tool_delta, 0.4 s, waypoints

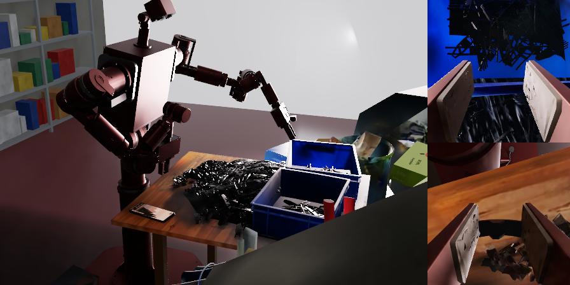R -214 815 1891, -12 99 9, 57 -1 82, 28. L 335 680 1953, 48 85 -19, -24 -8 -97, 35. Camera 872, 0 34 94, 100 0 0

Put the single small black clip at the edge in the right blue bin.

R408490462486504543472 L465512487492500523499
